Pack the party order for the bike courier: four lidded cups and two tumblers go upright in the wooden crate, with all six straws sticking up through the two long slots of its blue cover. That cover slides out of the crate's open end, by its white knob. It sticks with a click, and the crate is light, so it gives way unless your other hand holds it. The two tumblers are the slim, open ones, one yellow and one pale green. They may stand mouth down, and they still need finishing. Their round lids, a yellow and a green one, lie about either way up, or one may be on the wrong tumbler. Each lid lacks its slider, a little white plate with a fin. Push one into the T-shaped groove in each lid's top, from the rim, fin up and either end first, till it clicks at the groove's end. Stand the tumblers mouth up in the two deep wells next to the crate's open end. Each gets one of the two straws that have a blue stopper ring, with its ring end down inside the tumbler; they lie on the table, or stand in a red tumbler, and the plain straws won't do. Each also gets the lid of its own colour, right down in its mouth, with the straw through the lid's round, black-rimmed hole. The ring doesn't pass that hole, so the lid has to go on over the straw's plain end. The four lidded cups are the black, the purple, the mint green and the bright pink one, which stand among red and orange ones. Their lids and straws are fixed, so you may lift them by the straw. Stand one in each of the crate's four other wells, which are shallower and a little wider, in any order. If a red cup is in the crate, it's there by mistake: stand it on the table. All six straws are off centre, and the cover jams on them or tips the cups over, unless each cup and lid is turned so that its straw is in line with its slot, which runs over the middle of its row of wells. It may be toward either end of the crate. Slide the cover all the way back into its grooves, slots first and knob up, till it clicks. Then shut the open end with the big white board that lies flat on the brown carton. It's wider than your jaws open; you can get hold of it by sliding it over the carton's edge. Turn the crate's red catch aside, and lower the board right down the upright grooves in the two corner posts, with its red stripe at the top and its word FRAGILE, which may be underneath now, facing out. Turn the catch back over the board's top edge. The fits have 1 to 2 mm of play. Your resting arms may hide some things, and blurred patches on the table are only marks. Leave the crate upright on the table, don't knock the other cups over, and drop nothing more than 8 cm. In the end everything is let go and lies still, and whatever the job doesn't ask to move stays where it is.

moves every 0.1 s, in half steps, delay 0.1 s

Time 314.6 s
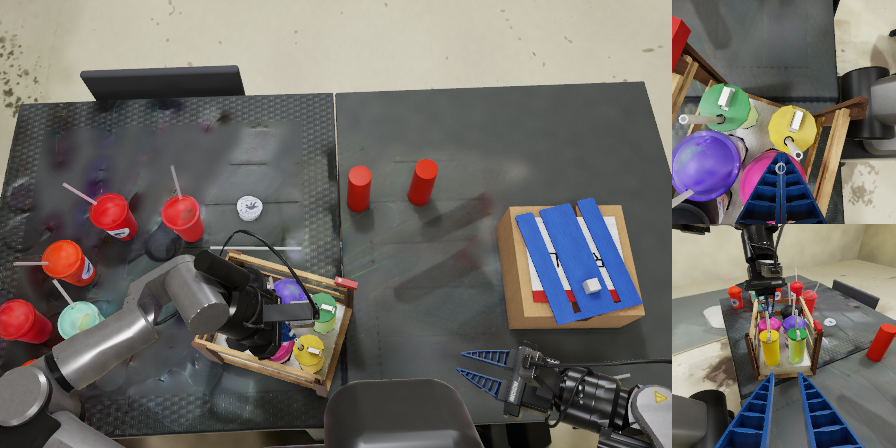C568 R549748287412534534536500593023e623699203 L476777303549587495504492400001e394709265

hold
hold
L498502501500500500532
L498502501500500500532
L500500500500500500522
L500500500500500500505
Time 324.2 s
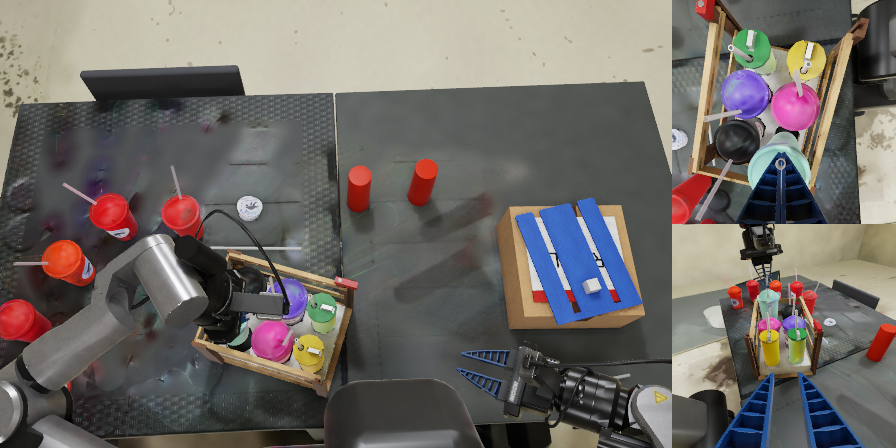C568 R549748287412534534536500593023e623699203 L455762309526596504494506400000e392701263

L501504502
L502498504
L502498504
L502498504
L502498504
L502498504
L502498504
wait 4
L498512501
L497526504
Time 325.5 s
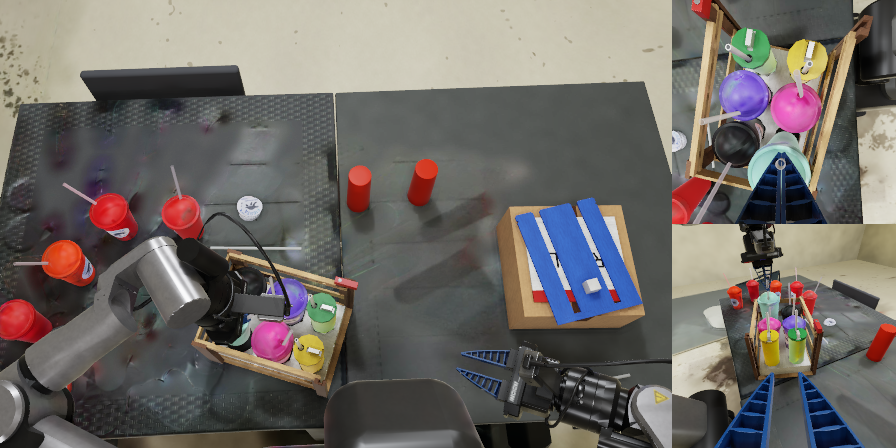C568 R549748287412534534536500593023e623699203 L456763309526596505494507400000e392703263

L497544499
L499556498
L498546492
L498530487
L498514492
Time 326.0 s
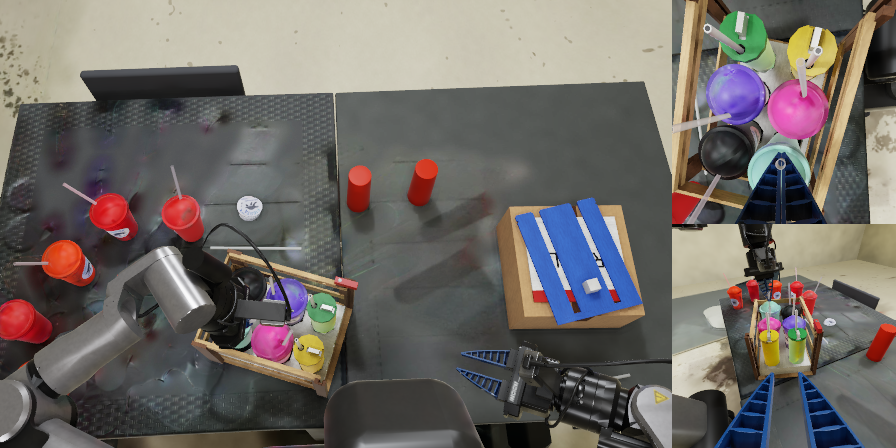C568 R549748287412534534536500593023e623699203 L455773310526596505494507400000e391707262

L497504495
L497506499
L499514498
L499518498
L499518498
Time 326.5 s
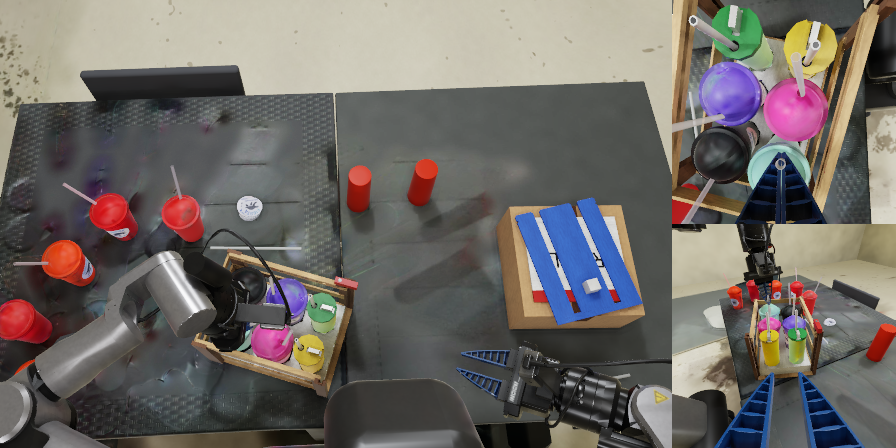C568 R549748287412534534536500593023e623699203 L455776309526596505494507400000e391708262

L500512500
L500504500
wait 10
L498502496
L497500495502500499500
L497502495
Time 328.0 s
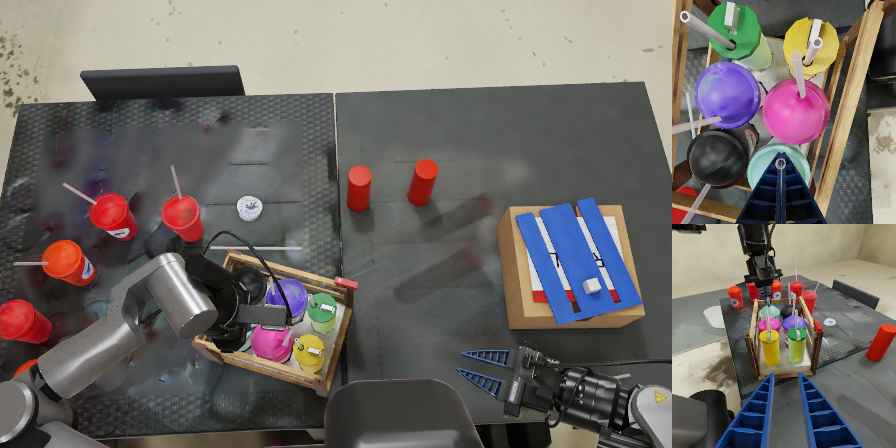C568 R549748287412534534536500593023e623699203 L455778309527596505494507400000e391709261

L498504496
L499504498
L498504496
L498504496
L496502497
L496502497
L496504497
L496504497
L496502497
L496502497
L496502497
L496502497
L496504497
L496504497
R509506505500504500521 L496502497500500500532
R520510510500506500520 L496502497500500500532
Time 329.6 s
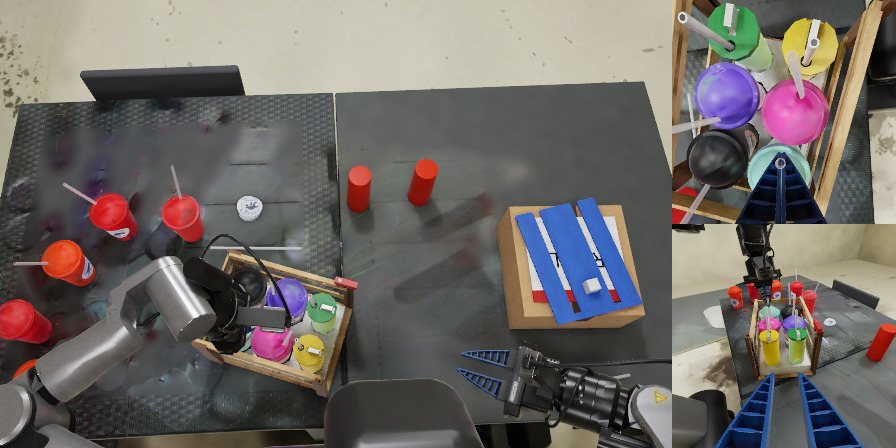C568 R549748287412534534536500593023e623699203 L455778308527596506494508400000e391708260

R549522523500516500511 L502500499500500500522
R569532534500524500500 L503498501500500500505
R593544542500532500500 L502484499
R610550550500536500500 L499472498
R618554552498538501500 L496448500
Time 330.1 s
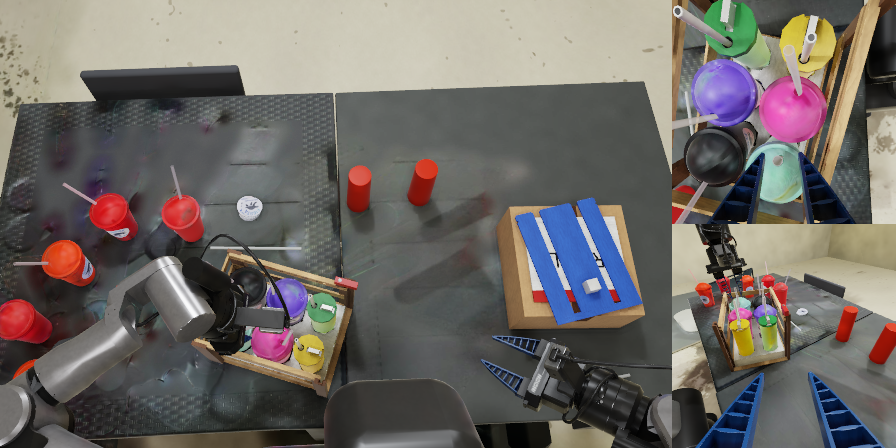C568 R565757295421535550553500585043e621704200 L454777308527596505494507400031e390707260

R618554552498540501500 L492432497502498499500
R618556552500540500500e488558497 L488444497500478500500
R616556553501540502500e487562504 L483466493495458503500
R615552556501540502500 L473486480493448503500
R616554553500538500500 L465498472494444501500
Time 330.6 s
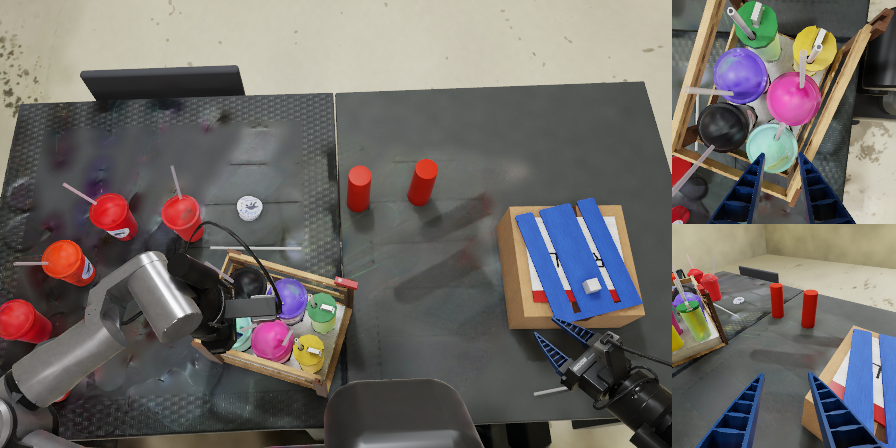C568 R596771308443535574580501561043e618716200 L450766306524597508516504401031e388699256

R616554553502538499500 L454514464494442501500
R614554554500540500500 L450522460492440502500e483460437
R595546546500534500500 L446532457493440499500e490450436
R578536538500528500500e489544528 L444540458495440498500
R552526526501520502500 L444552462496440500500
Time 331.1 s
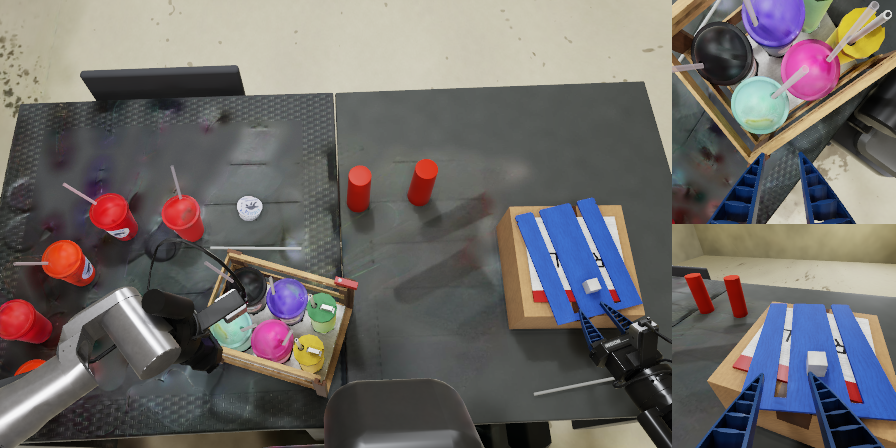C568 R624784320471536588595500532043e617727206 L438771298519597515567499426031e384689243

R534512519503512501500 L452560470498440501500
R516506510 L467562478500448500500
R504502503 L481560489503454501500
L494544496504468498500
L503528496502484499500
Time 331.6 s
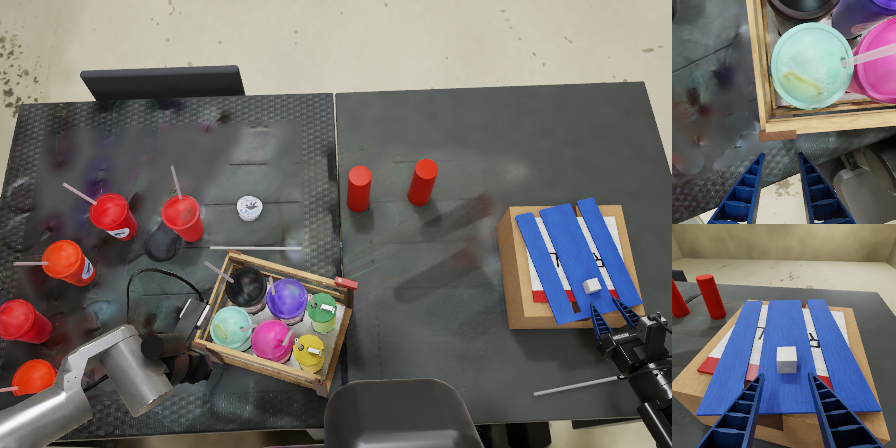C568 R631787324477535591597500524043e616731209 L428785294508597524594500467031e384684237

L504510498500492500500
L508502498
L504498500
L503498501
hold
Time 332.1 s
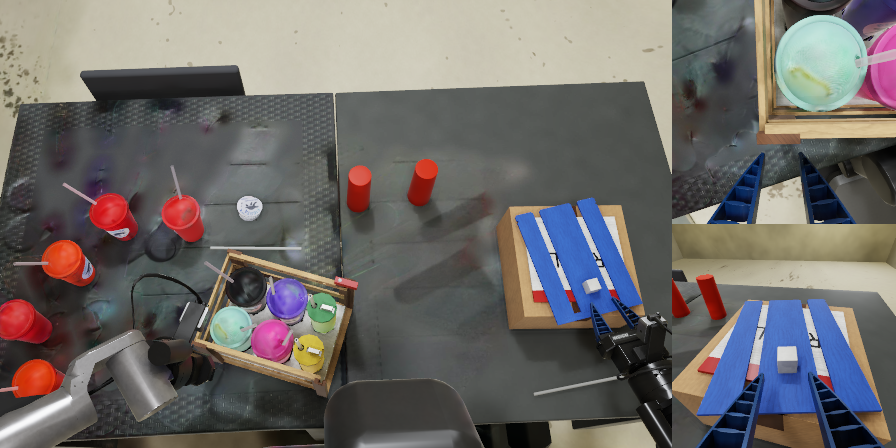C568 R631787324477535591597500524043e616731209 L428788294507597524596500472031e383688237

hold
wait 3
R498504510
R497508517
R495510531
R495512540
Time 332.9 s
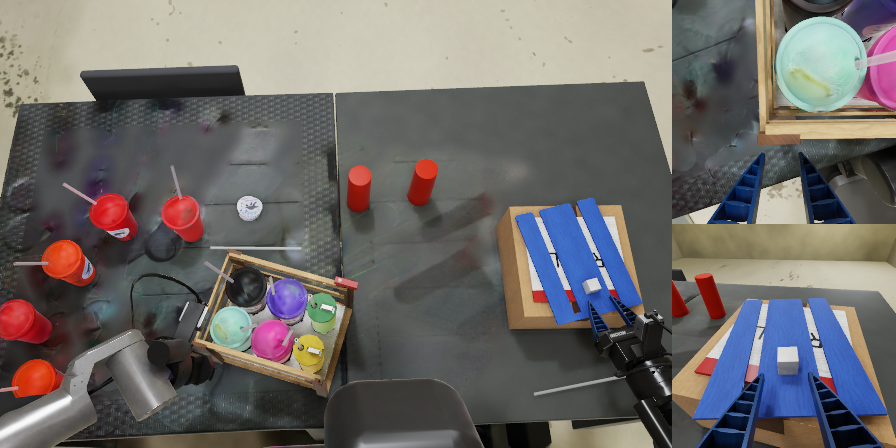C568 R630788326477536591597500524043e616732211 L428788294507597524596500472031e384688237

R494510543
R492508539
R493506532
R495504527
R499502516
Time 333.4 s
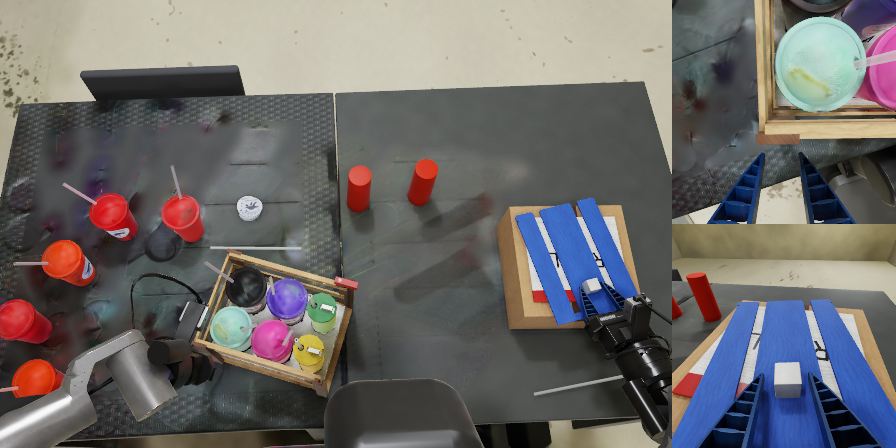C568 R628792334477536591597500524043e616735218 L428788294507597524596500472031e384688237

R501498506
hold
hold
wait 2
R503498501500500500460 L500500500500500500521
R501500502500500500460 L500500500500500500521
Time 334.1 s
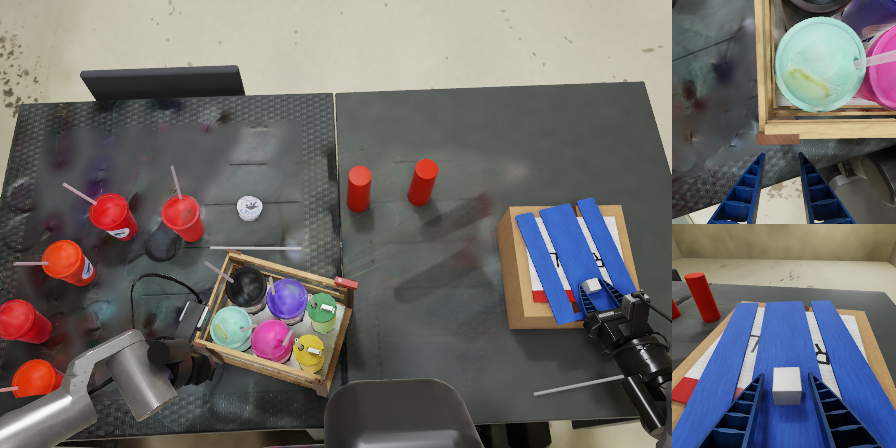C568 R628792335477536591597500524043e616736219 L428788294507597524596500472031e384688237

R499500503500500500471 L500500500500500500512
R498498501500500500477
R498498501500500500477
R498498501500500500477
hold
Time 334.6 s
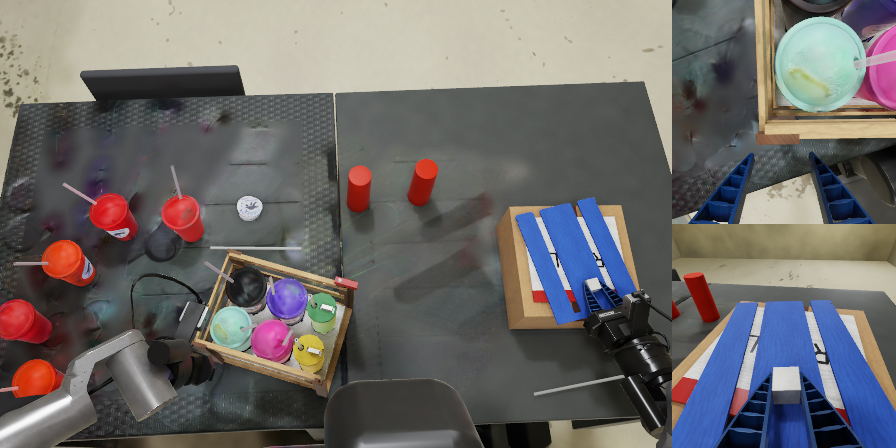C568 R628792335478536591597500524024e616736219 L428788294507597524596500472051e383689238

L502506510
L506514522
L508518531
L509522533
R500490500 L507520530
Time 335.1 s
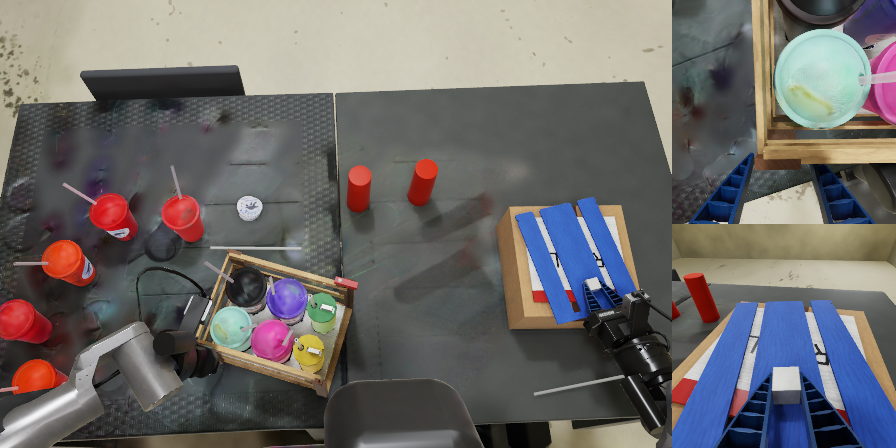C568 R628792335478536591597500524024e616736219 L429790297507597524596500472051e383695239

R500478500 L508518525
R497456499500496500490 L502510514
R494442496502494499490 L502502508
R467444482501482497490 L500498504
R442456470500472500490 L500498504
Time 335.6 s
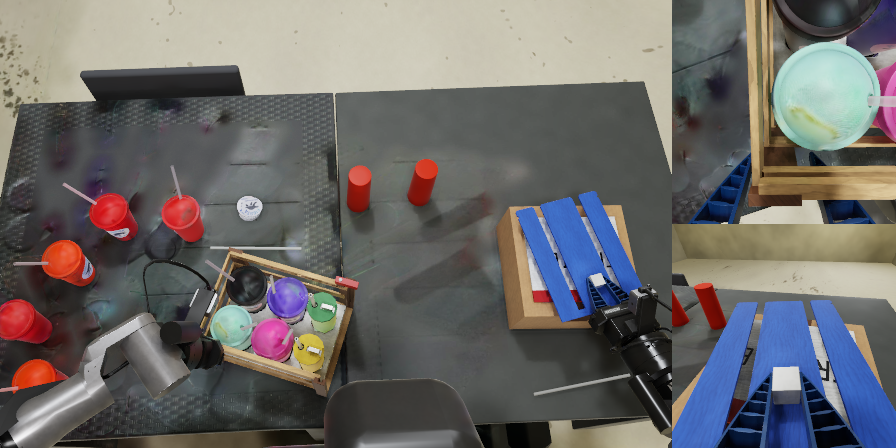C568 R626783335474536590596500528024e619730216 L431794301507597524596500472051e384703242

R415468456500466500490 L500498504
R398476449500464500490 L500498504
R388484442500462500490 L500500504
R389488444500464500490
R388490442500464500490
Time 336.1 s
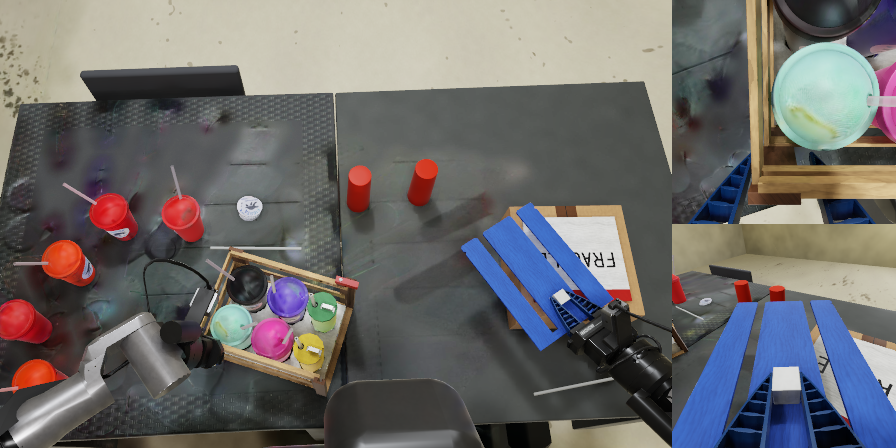C568 R601776322447536577582500557024e621723211 L431794302507597524596500472051e384703242

R388490441500464500490e493496481
R387492439500464500490e494500483
R388488442501466502490
R388490441500464500490
R386494437500464500490
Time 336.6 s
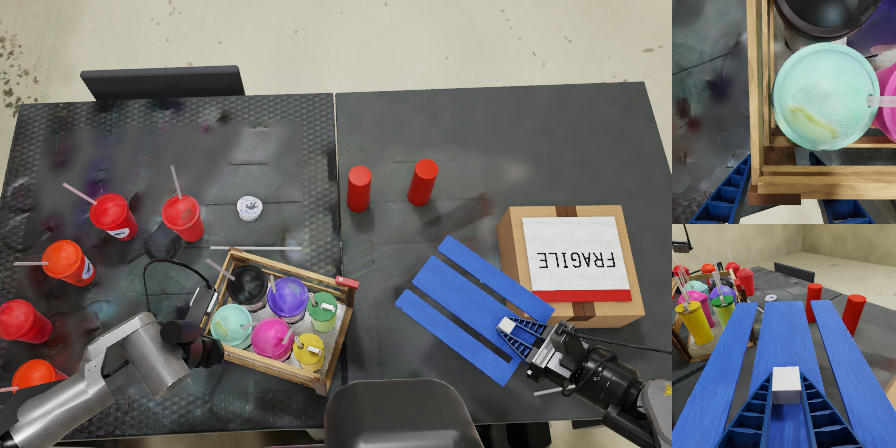C568 R572773307425536556560500580024e621721208 L431794302507597524596500472051e384703242

R393500438500464500490
R399504442501464502490
R425516458501468502490
R446528470500472500490
R474530488500486500490
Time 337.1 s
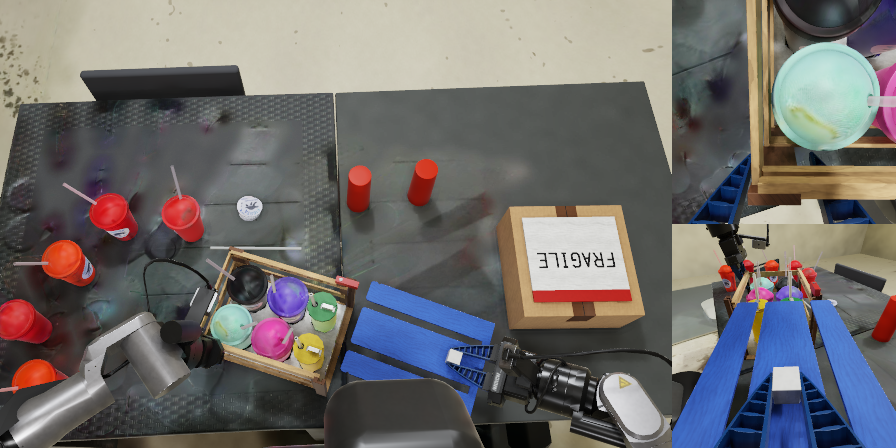C568 R549775294412536532535500594024e622721212 L431794302507597524596500472051e384703242

R490524498e489530505
R498514501e490522498
R497502504
hold
hold
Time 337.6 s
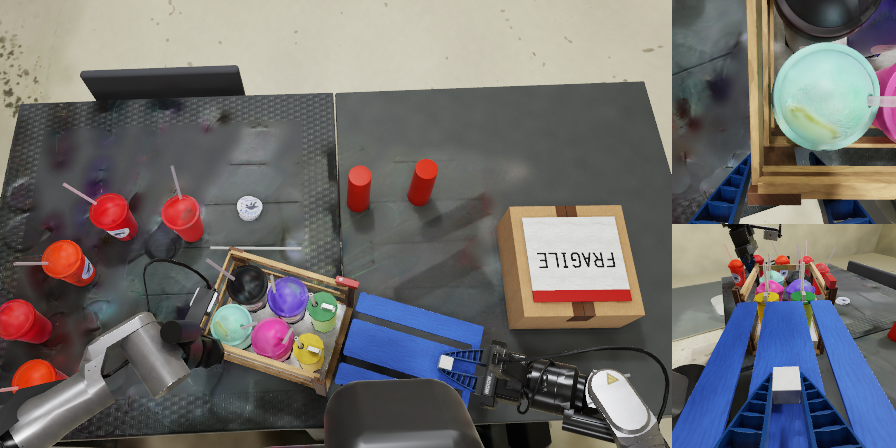C568 R546780292411536527529500596024e621726215 L431794302507597524596500472051e384703242

hold
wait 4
L500500500502502499460
L500500500502502499460
L498500496498500501462
L503500496497500499469
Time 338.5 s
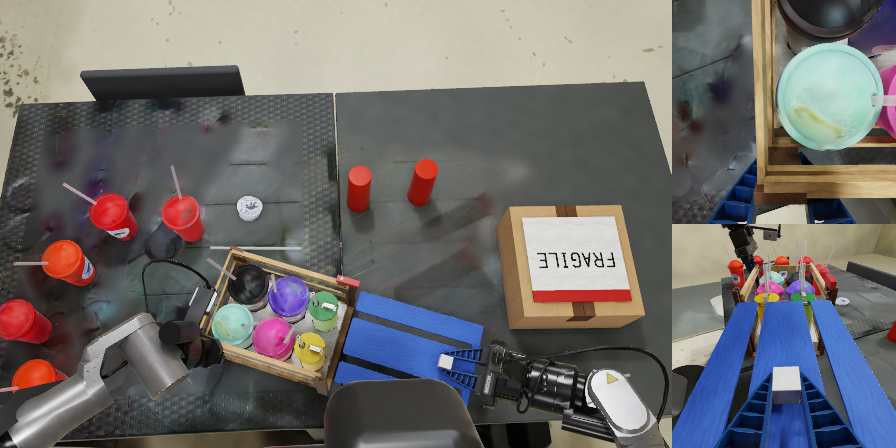C568 R546780292411536527529500596024e621726215 L430794302507596525596500471031e383703242

L501500497500500500469
L501500497500500500469
hold
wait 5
R496500497500504500490
R490500494500508500490
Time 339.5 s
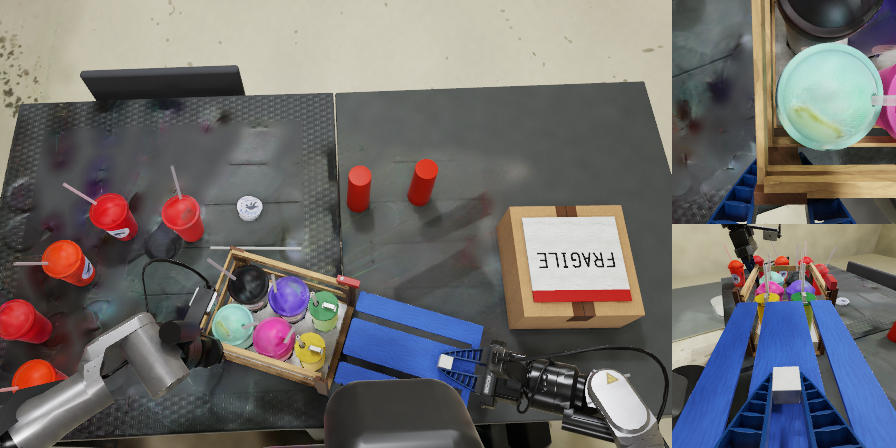C568 R546780292411536527529500596024e621726215 L431794302507597525596500471031e383703242

R487500495500508500490
R485500501
R484500503
R482500504
R487500504
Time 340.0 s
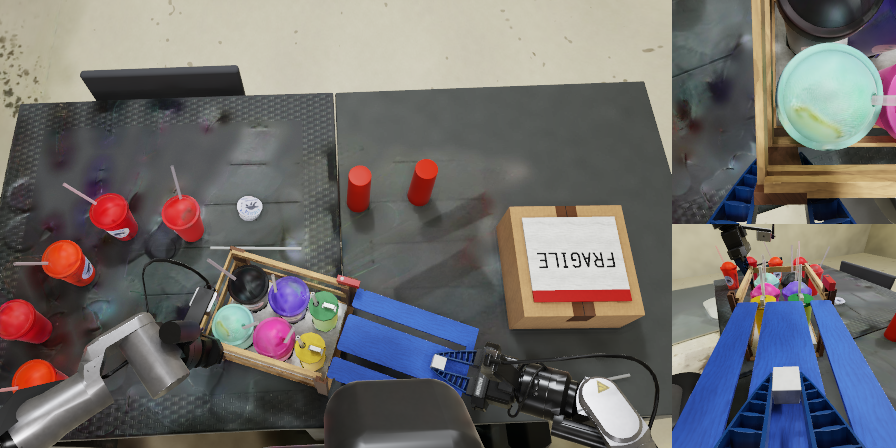C568 R543780292412536531534501594024e620726212 L431794302507597525596500471031e383703242

R490500502
R493500503
R492500502
R490500502
R490500502
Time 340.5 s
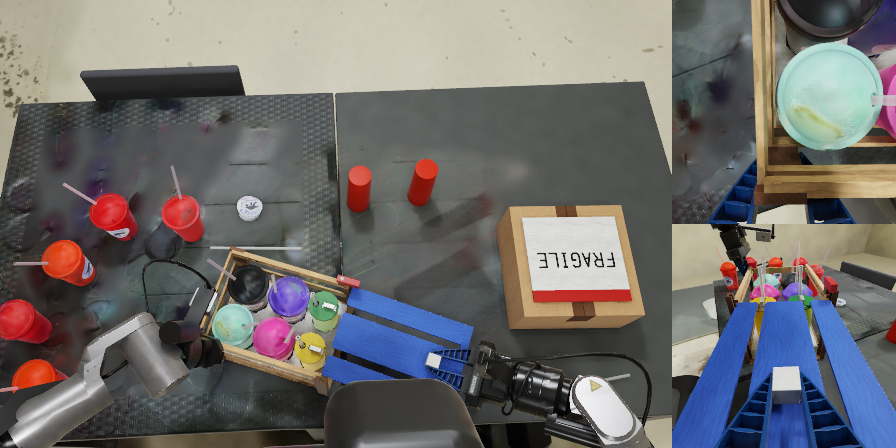C568 R540780293412536531534501594024e620727214 L431794302507597525596500471031e383703242

R493498499
R495498494
R492498497
R491500504502496499490
R491500509
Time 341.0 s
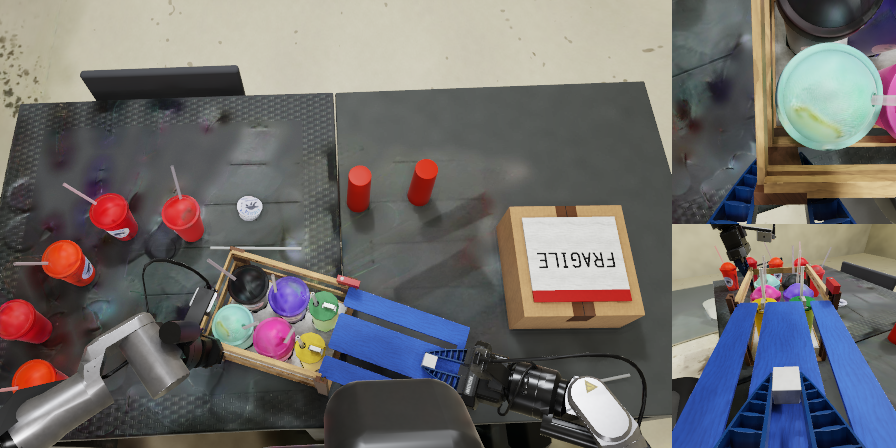C568 R538780293412535531533500594024e620727214 L431794302508597525596500471031e383703242

R492500511499494498490
R491500513
R491500513502494499490
R494502507
R497500504
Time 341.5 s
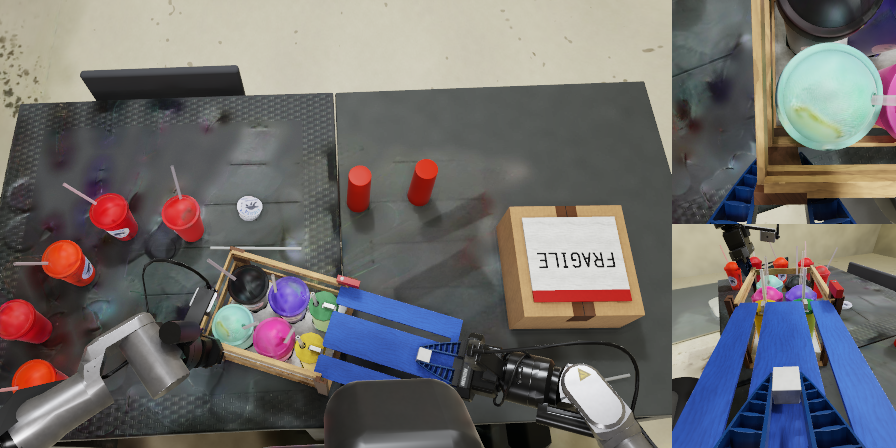C568 R536780296411536527529500596024e621729219 L431794302508597525596500471031e383703242

hold
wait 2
R491500504
R483500506
R473500508
R467500509
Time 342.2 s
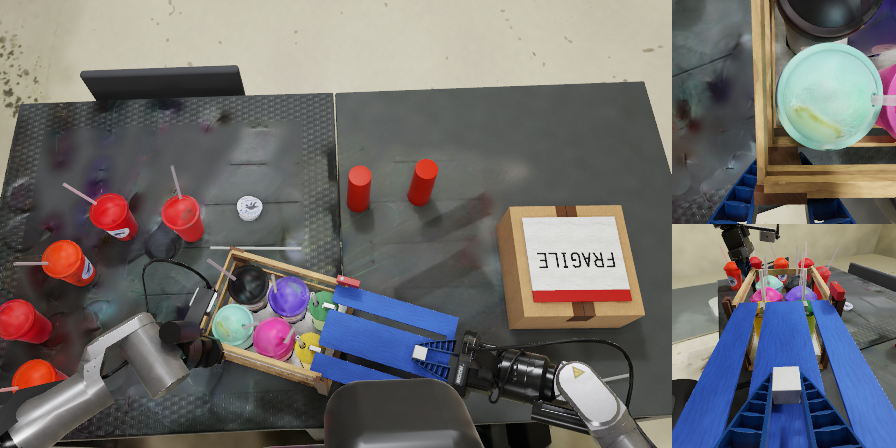C568 R533781297411536527529500596024e620730222 L431794302508597525596500471031e383703242

R453498513
R444498518
R440496518
R440496518
R440496518
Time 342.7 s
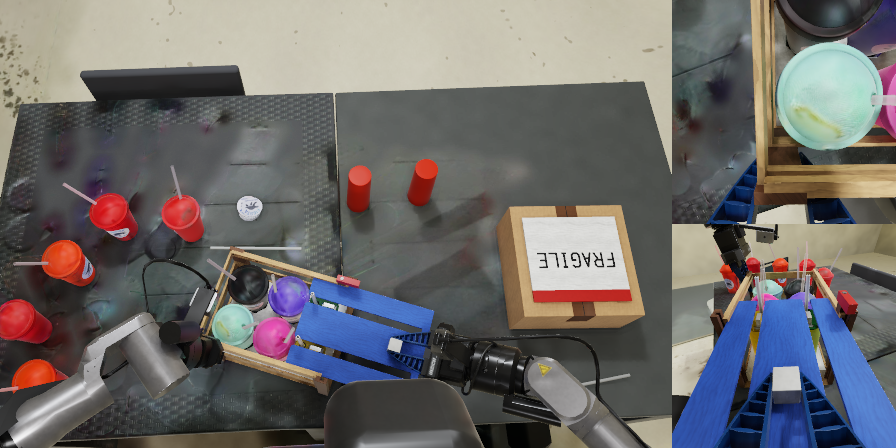C568 R521781301411536527529500596024e619733230 L431794302508597525596500471031e383703242

R440496518e482526542
R440496518e478526542
R438496518
R440496518
R440498518
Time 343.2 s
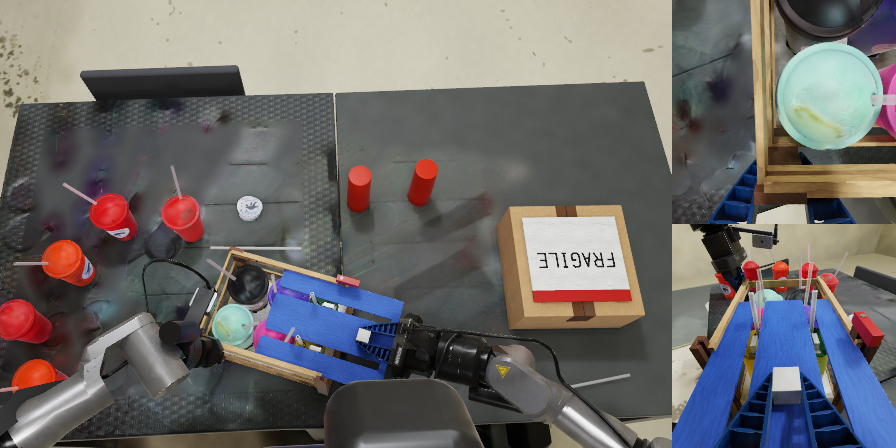C568 R506781305411536527529500596024e615739241 L431794302507597525596500471031e383703242

R441498519
R441498519
R440498518
R440498518
R450498515
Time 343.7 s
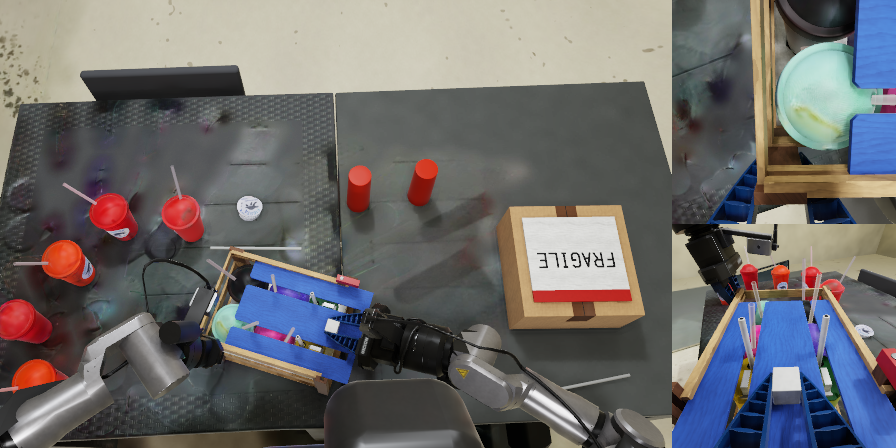C568 R491781310411536527529500596024e606745251 L431794302507597525596500471031e383703242

R458498514
R469498510
R477498509
R481500507
R481498507
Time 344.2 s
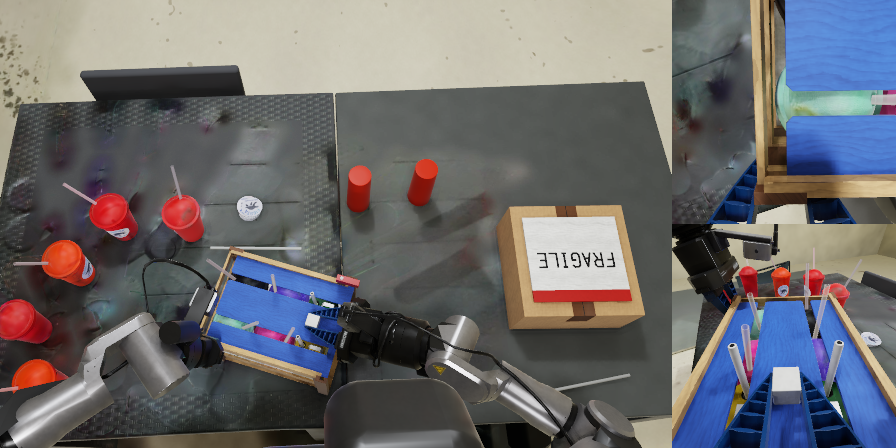C568 R482781312411536527529500596024e598751255 L431794302507597525596500471031e383703242

R483498506
R486498507
R491498504
R496500502e493508494
hold
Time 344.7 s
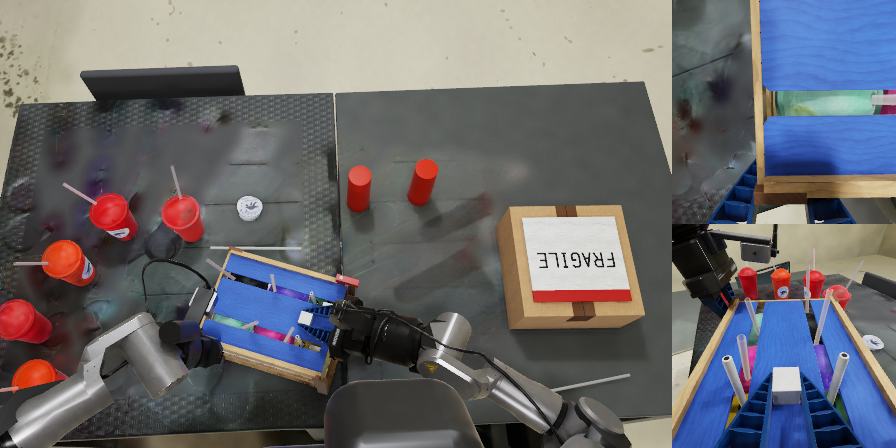C568 R479781313411536527529500596024e596752256 L430794302507597525596500472031e383703242

hold
hold
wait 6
R498498501501500502526 L504500498500500500519
R498498501501500502526 L502500499500500500519
R498500501498500501521 L502500499500500500516
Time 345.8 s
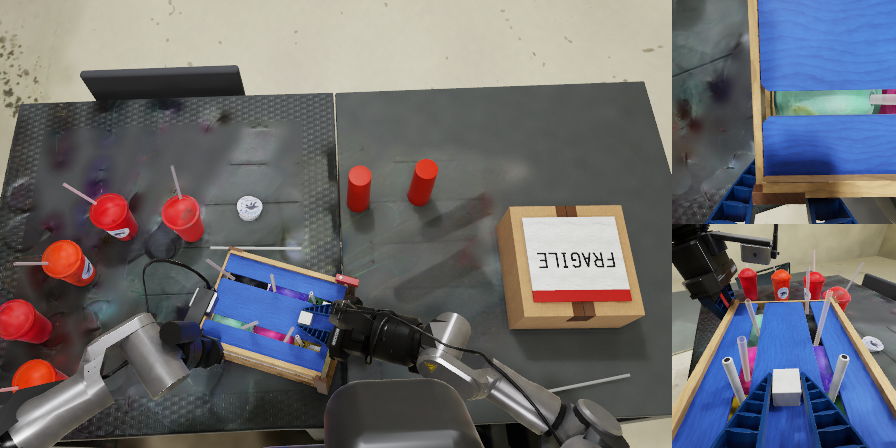C568 R479780313411536527529499596028e595753255 L430794302507597525596500471033e383703242

R500502500500500500505 L496500502
L496500502
L494500501
L494502501
L496502500
L496502500
R508492498 L491494491
R514482498 L489488481
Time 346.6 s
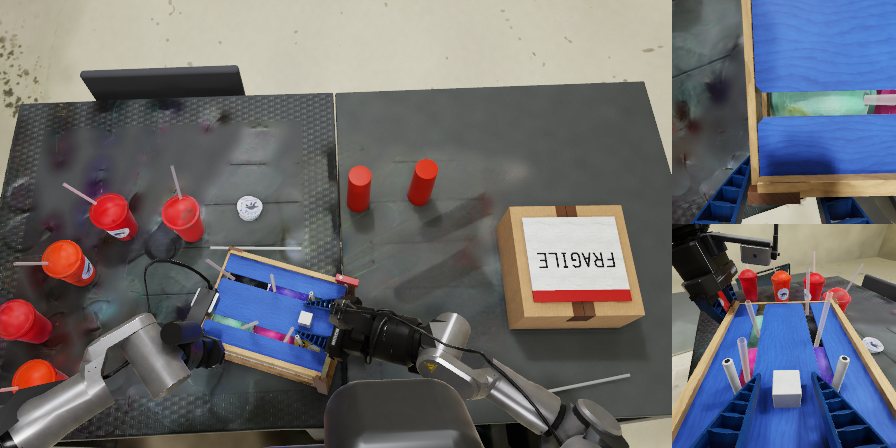C568 R479780313410535527529500596049e595752255 L431793302508596525596500471048e384701242

R530462497 L484476466
R539448494499502498500 L482466453
R559452512496508495500 L492458469492500502500
R575460528493514494500 L506456488486502502500
R597474551490520494500 L536436520492506502500
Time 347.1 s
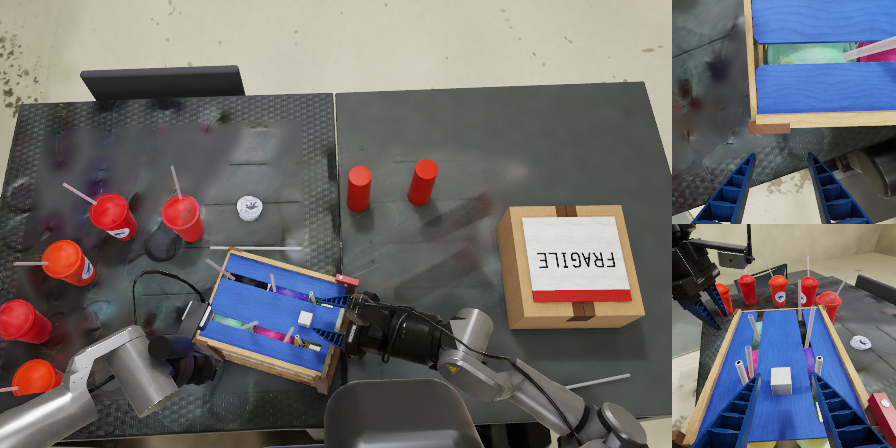C568 R487771313411537528531502595049e602748254 L430787293508597522596499471048e383689238

R608484564489524490500e542464486 L562422537495508498500
R615500574490526487500e533468486 L588422554504510494500
R614506572489526490500 L597430560514508491500
R618516570488528488500 L606442560517510490500
R618518570488528488500 L608452559520510491500
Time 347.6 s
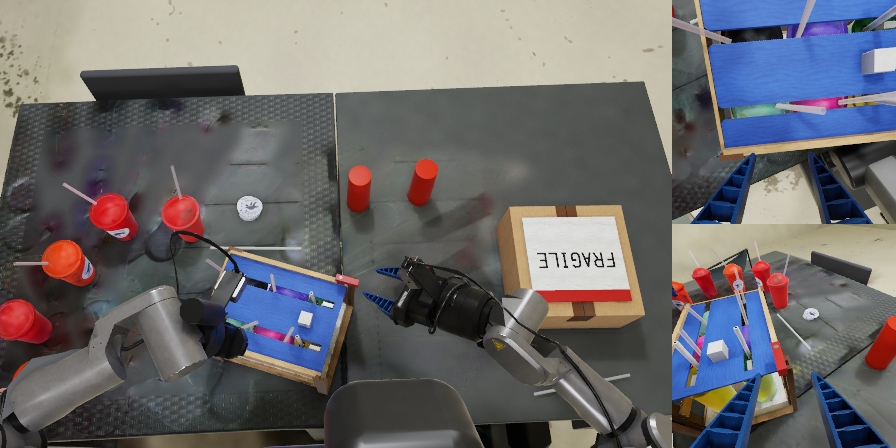C568 R516769330423548542552509585049e613738251 L449768303513597521593496463048e388701254

R618520566488528488500 L613468557522510490500
R620522565488528488500 L616482553523510491500e563552581
R620522560488528488500e509486500 L620496543523510491500e569552576
R620518562489530490500e505490502 L623504535523510489500
R618516561489530492500 L620514525524510491500
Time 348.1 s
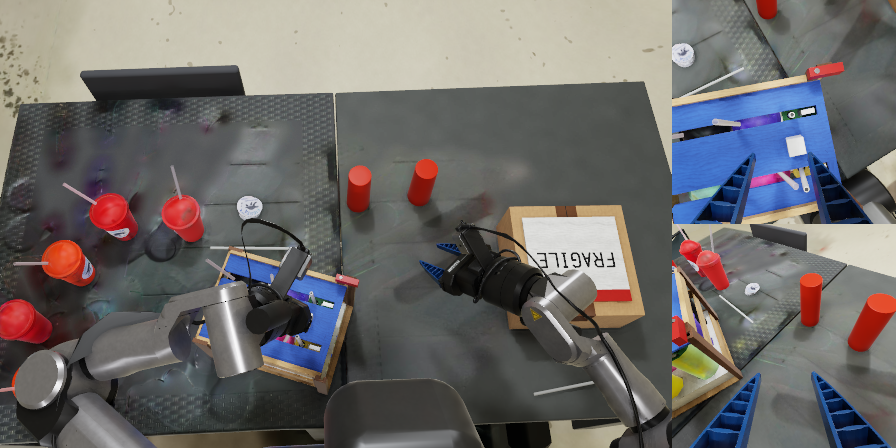C568 R546775346441561553572512568049e617732251 L480762316524589539589496454048e403714275

R621518558489530490500 L622518519524508491500
R621516558491530491500 L604518513519508493500
R622514557493530490500 L582516510515506495500
R623516554491532491500 L553512508512502497500
R621516553491532491500 L533510504506502499500
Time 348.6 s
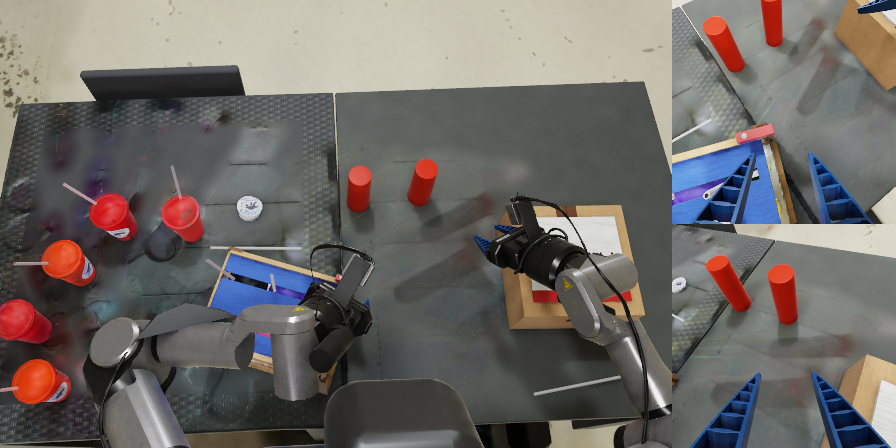C568 R577781360462570560589510545049e618728255 L506765320533578553585499448048e420724285

R621518549493532490500e486502531 L513506505
R621518549493532490500e481504535 L502504504
R615516547494532492500 L497502504
R615514545494532492500 L495502504
R597514536495528494500 L495502504
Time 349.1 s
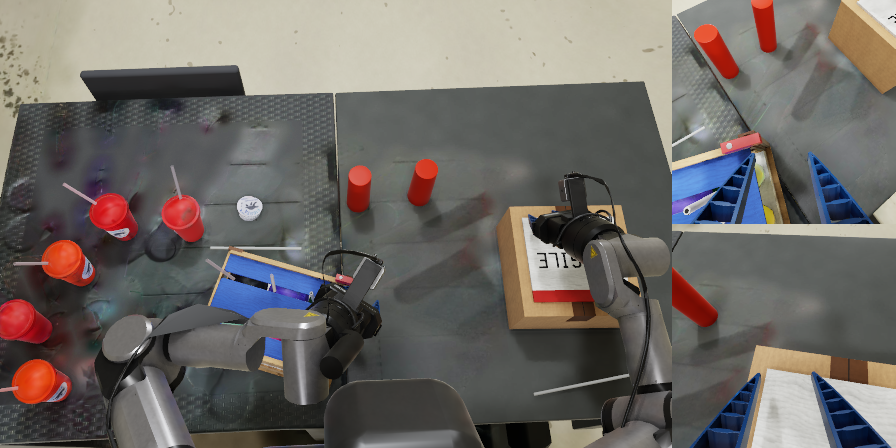C568 R609786372487577562599504517049e614727263 L510766321534577554584500446048e423726286

R578510529497522495500 L495504504
R551504522498516496500 L497504504
R529502515499510498500 L495502504e495488503
R509498509 L495502504e495488503
R504498503 L495502504
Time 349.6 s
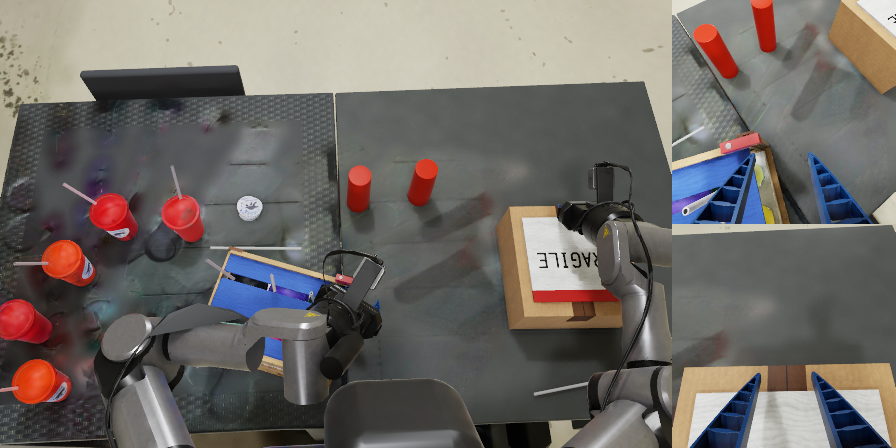C568 R624789377499579561600500502049e610726271 L510766320534577554584500447048e423725286

L496504502
L497504504
L497502504
L497502504
L497502504
L497502504
L495502504
L496502502
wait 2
R500510500
R500520500
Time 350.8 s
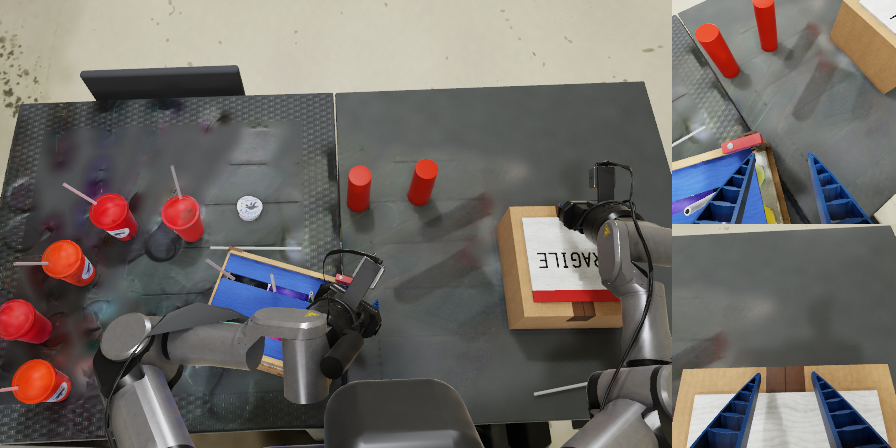C568 R624789377500579562600500501049e610726271 L509766321534577554585500447048e423724286

R497530499
R497534499
R497528499
R497518499
R498510501
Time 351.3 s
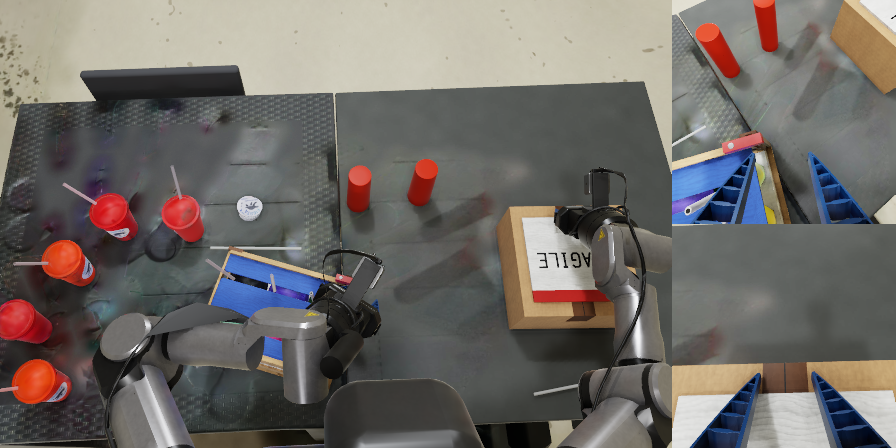C568 R624795377500579561600500501049e608728272 L509767321534577554585500447048e423724286

R498510501
R498506501
R498506496
R498506496
R498506496
R498506496
R498506496
R498506496
R498506496
R498506496
R498506496
R498506496
R501506497
